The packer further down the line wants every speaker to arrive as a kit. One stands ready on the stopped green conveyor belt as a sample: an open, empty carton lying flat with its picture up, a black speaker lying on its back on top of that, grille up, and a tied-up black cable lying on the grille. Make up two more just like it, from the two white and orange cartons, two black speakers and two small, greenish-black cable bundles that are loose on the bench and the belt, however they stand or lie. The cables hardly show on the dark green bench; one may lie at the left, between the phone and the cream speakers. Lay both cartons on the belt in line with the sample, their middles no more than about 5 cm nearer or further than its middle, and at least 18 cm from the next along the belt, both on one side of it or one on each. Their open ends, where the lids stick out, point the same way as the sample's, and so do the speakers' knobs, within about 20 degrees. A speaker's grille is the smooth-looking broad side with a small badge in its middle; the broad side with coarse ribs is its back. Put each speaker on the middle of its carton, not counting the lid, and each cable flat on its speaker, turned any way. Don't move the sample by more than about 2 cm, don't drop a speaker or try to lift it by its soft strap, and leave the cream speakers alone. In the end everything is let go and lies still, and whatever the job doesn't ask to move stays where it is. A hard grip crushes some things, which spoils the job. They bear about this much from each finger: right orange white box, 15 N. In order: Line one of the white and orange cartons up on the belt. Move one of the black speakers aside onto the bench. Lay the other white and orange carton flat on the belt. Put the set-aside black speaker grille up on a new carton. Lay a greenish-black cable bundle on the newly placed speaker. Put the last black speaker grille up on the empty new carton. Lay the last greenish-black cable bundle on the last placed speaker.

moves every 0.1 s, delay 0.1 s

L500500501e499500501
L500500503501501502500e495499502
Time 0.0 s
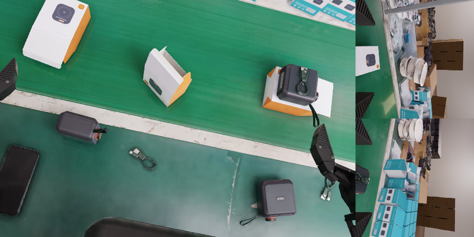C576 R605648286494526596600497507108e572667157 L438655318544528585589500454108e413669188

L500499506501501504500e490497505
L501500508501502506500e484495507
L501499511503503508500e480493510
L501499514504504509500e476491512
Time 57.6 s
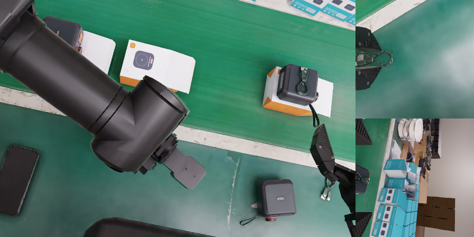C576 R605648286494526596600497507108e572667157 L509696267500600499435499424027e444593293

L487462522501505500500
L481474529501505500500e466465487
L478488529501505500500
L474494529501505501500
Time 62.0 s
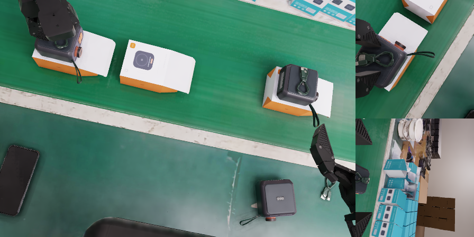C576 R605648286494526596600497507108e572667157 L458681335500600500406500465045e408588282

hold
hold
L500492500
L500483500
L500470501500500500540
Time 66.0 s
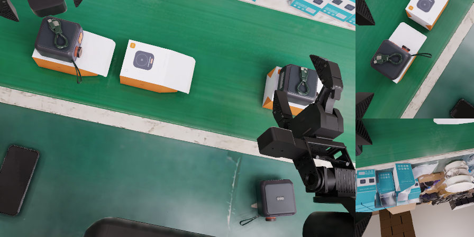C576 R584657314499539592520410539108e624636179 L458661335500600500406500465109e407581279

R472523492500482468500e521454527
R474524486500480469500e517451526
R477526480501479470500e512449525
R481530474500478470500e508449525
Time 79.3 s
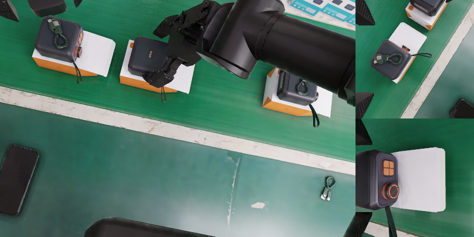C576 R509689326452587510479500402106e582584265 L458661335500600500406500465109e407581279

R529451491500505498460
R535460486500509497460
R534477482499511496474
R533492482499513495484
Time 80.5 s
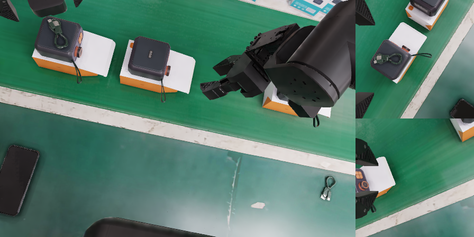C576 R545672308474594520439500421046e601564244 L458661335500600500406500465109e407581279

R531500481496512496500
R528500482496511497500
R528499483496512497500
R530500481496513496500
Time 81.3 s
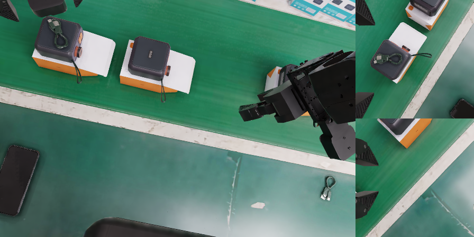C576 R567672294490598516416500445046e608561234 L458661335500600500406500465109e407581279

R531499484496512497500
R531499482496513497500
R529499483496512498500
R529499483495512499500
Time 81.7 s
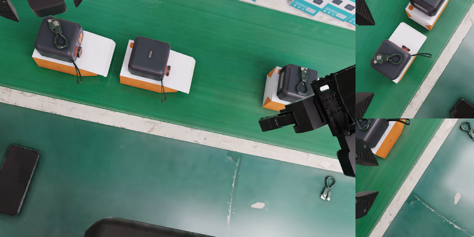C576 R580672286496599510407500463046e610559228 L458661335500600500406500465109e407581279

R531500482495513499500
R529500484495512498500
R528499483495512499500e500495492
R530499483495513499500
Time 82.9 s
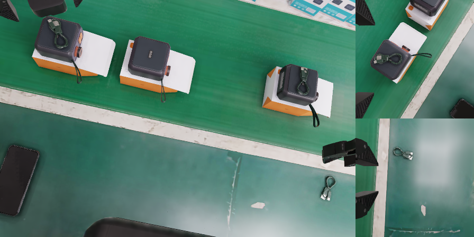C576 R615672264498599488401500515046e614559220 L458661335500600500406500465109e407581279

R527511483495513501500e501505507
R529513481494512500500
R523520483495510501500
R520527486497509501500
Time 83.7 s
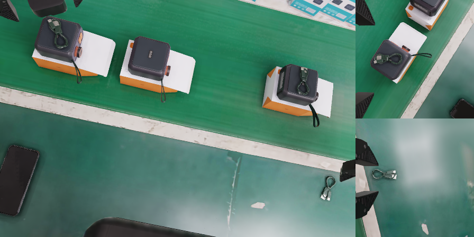C576 R632686254491598480408500540046e619569224 L458661335500600500406500465109e407581279

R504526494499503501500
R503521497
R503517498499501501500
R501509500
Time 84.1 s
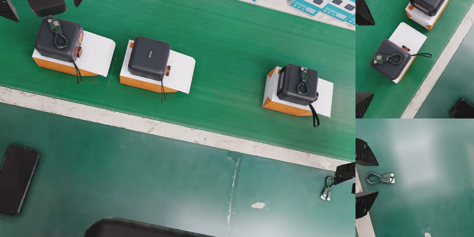C576 R634695252490597478409500542046e621574226 L458661335500600500406500465109e407581279

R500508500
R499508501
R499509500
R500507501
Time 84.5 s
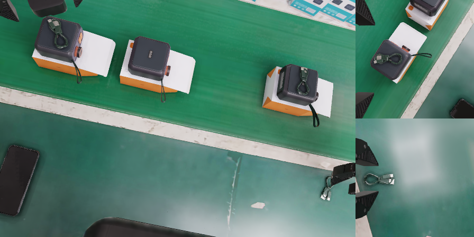C576 R634699251490597477409500542046e622577228 L458661335500600500406500465109e407581279

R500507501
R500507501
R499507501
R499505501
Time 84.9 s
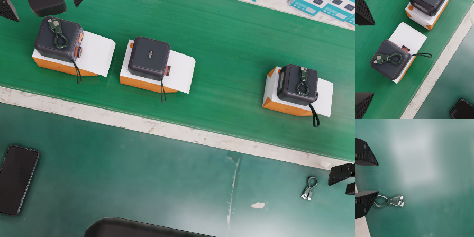C576 R634701251490597477409501542046e622578228 L458661335500600500406500465109e407581279

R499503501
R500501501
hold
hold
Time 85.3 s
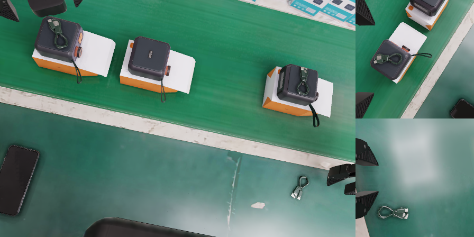C576 R634702251490597477409500542046e622579228 L458661335500600500406500465109e407581279

hold
R494500501501501500500
R488500501501502500500
R477500499500504500500
R472499498499504500500
R476498497499503500500
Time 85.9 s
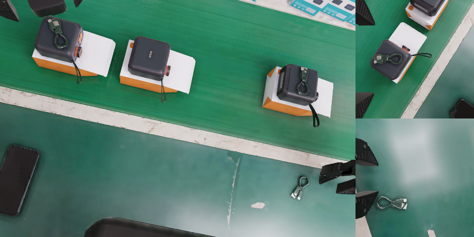C576 R627703252489597479411500546046e622577227 L458661335500600500406500465109e407581279

R482499498
R484500498500502500500
R485499498
R489499498500502500500
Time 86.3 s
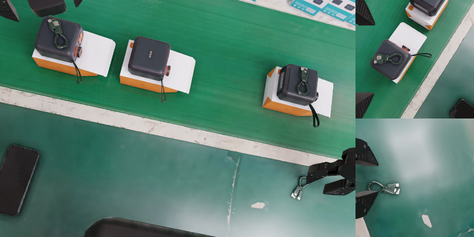C576 R619703251488597479413500549046e620573227 L458661335500600500406500465109e407581279

R491499499
R493500498
R495500499e496496504
R496499499499501499500e496496504
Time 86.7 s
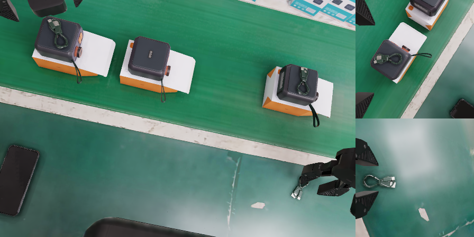C576 R615703251487597480414499551046e620572227 L458661335500600500406500465109e407581279

R495499498
R494500497
R495500499
R498500499
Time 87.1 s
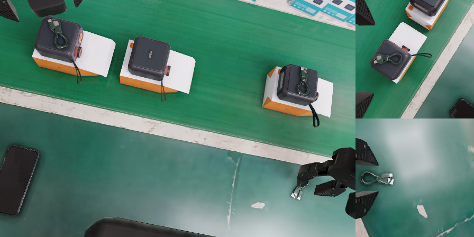C576 R613703251488597479414500551046e619571227 L458661335500600500406500465109e407581279

hold
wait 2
R500506498500501500500
R499512497
R498514494
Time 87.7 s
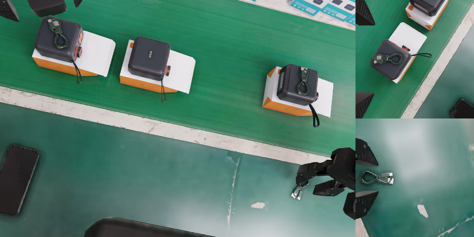C576 R613704251488597480415500552046e619571228 L458661335500600500406500465109e407581279

R498513495500501501500
R498511497
R498509498
R499506499
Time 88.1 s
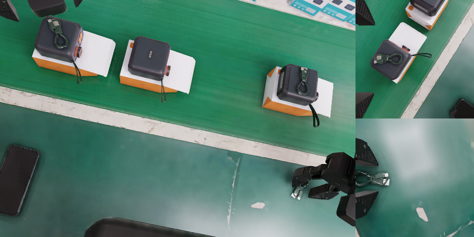C576 R613709249487597480415500553046e620574228 L458661335500600500406500465109e407581279

R499504499
R499502500500501500494
R499501500500501500494
R499500499500500500488
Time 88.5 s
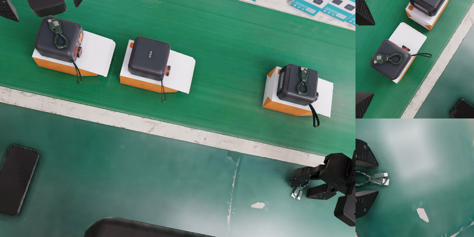C576 R612710249487597480416500554043e621575228 L458661335500600500406500465109e407581279

R500500499500500500488
R500500499500500500488
R500500500500500500488
R500501500500500500488
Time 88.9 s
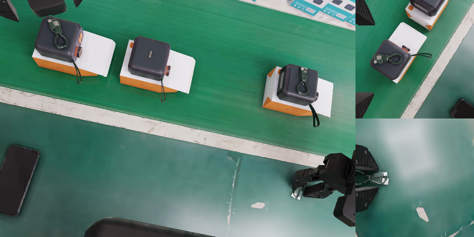C576 R612710249487597480416500554029e621575228 L458661335500600500406500465109e407581279

R501501499499500500488
R501501499499500500488
R501501499500500500494
R501501499500500499494
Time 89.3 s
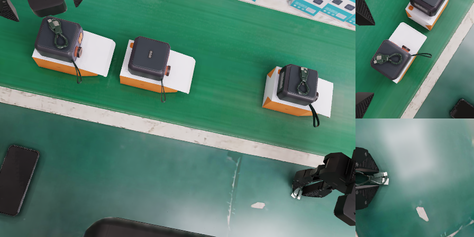C576 R612710249487597479416500553025e621575228 L458661335500600500406500465109e407581279

R501495499500500499494
R501490499500500500504
R500479501
R499471501
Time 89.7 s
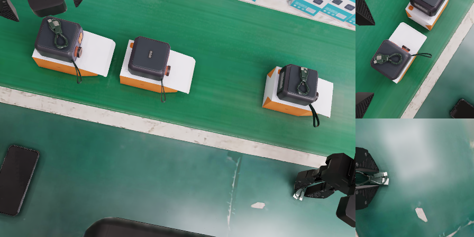C576 R613707249487597479415500553025e620573227 L458661335500600500406500465109e407581279

R499476502
R500485502
R500493500
R500497500
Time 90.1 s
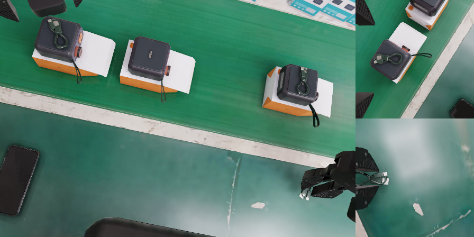C576 R613699249487597480416500554025e618568225 L458661335500600500406500465109e407581279

hold
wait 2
R492498505500501500500
R486496510500502500500
R478494517500503500500
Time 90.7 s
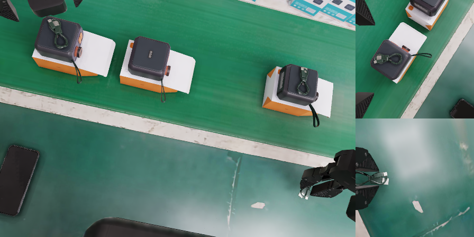C576 R611698250487597480416500555025e617567226 L458661335500600500406500465109e407581279

R474493520500505500500
R473493521500504500500
R473493520500504499500
R472493521500504499500
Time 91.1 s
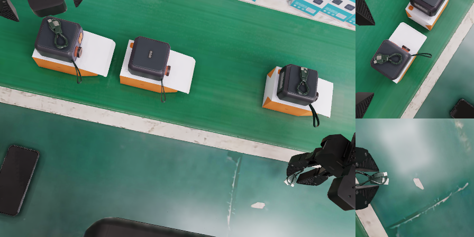C576 R600695258485597481421500561025e613564231 L458661335500600500406500465109e407581279

R471493521500504500500
R481496514
R481496513500502500500
R476494518500504500500
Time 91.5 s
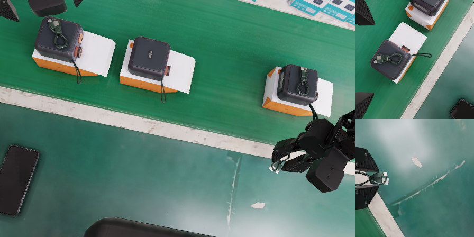C576 R590693266484597481424500565025e607561235 L458661335500600500406500465109e407581279

R471493522501504500500
R481496514
R481496513500503500500
R476494518500505500500
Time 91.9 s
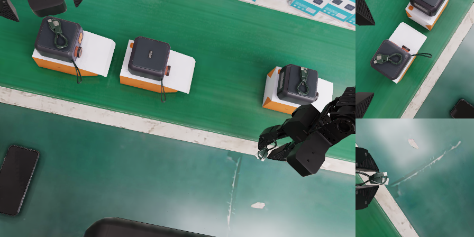C576 R581690273483597483428500569025e602560239 L458661335500600500406500465109e407581279

R471492522500504500500
R481495514
R482496515500503499500
R476495519500505499500
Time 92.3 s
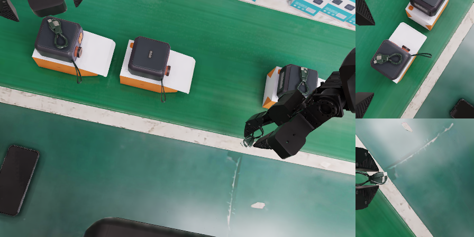C576 R572688279482597483432500574025e597558243 L458661335500600500406500465109e407581279

R471493523501504500500
R481495515
R481495515500502500500
R476494519500504500500
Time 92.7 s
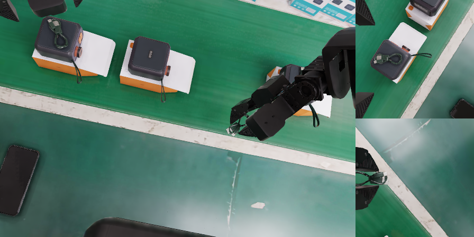C576 R562685286481597484437500577025e591557246 L458661335500600500406500465109e407581279

R471493523501505500500e495503506
R481495515500503500500e503505503
R478494516500503501500
R475494520501505500500
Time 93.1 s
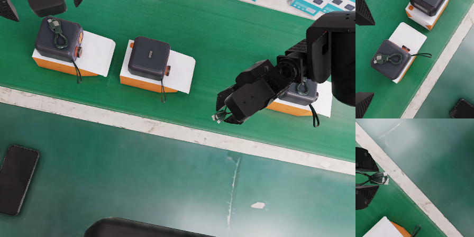C576 R554683292481597485441501581025e589558248 L458661335500600500406500465109e407581279

R470493523501504500500
R481495515e501507505
R481495515501503500500e504508505
R474493519500505501500
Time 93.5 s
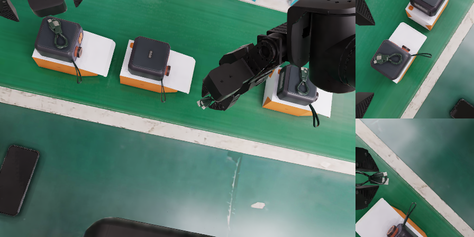C576 R544680300480597487446501584025e585559251 L458661335500600500406500465109e407581279

R468491522500504500500
R479495516
R479495515501503500500e501510507
R476494519500505500500e501513509
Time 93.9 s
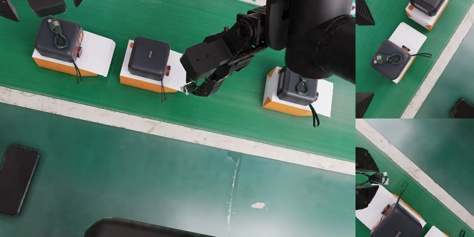C576 R535678307480597488451501587025e581561254 L458661335500600500406500465109e407581279

R467491522500505502500
R478495515501503501500
R480495515501503500500
R475494520500505500500e492514511
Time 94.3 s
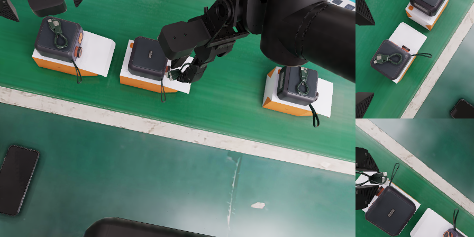C576 R525675314479597489457500590025e579565258 L458661335500600500406500465109e407581279

R469492523500504500500e491518513
R476495514500503502500
R479499513501503501500
R481503515500504500500
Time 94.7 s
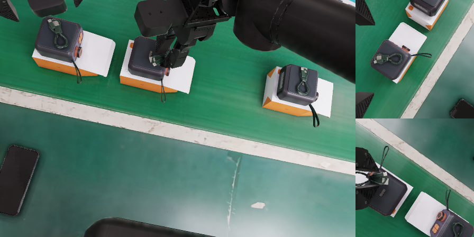C576 R516673321478597490462501593025e575570262 L458661335500600500406500465109e407581279

R479503514e493519511
R487503510500502500500e502518508
R490506505
R494509503
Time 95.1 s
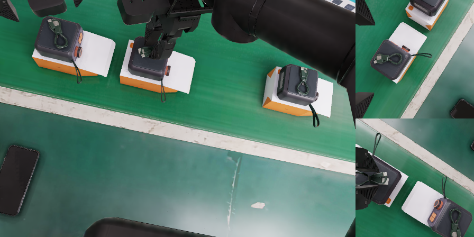C576 R510675325478597491465501594025e572575265 L458661335500600500406500465109e407581279

R497510503
R497508503e506513504
R499507502e509514503
R497506500
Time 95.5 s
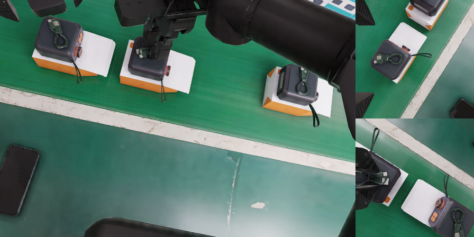C576 R509678327479597492465501594025e572579267 L458661335500600500406500465109e407581279

R499506500
R500504501
R499503502e507509501
R499504502e509512502
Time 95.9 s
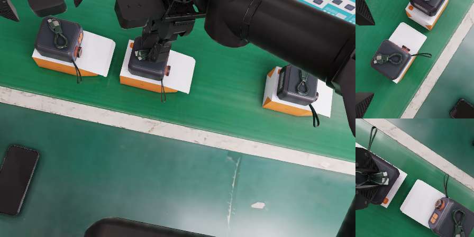C576 R509680326478597491465501594025e573582267 L458661335500600500406500465109e407581279

R498503499500501502520
R499501499500501501520
R500500501500501500516
R499499501500500500506
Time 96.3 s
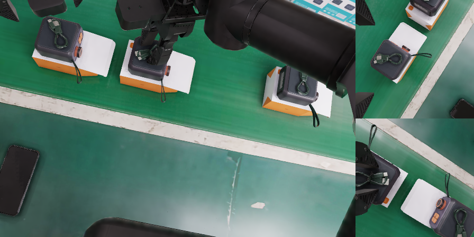C576 R509681326478597492466500594041e575585268 L458661335500600500406500465109e407581279

hold
hold
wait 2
R501494500
R503489501
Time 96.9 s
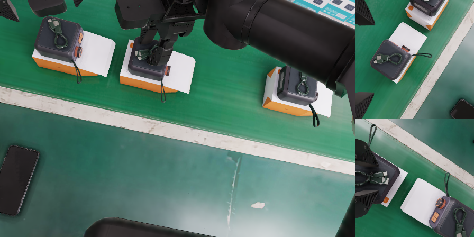C576 R509681326478597491466500594044e575584267 L458661335500600500406500465109e407581279

R506475503500500500540
R508465503500500500540
R508461505501501501540e512488493
R508462505501501501536e512491493
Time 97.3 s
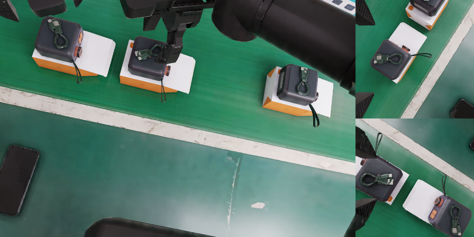C576 R511671327478597491466501594077e577580266 L458661335500600500406500465109e407581279

R505474503501500501525
R503483503501500500514
R502493501500500500505
R500497501
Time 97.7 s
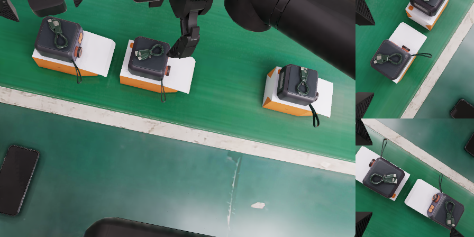C576 R513662328477597492466500594107e579578264 L458661335500600500406500465109e407581279

hold
hold
hold
hold
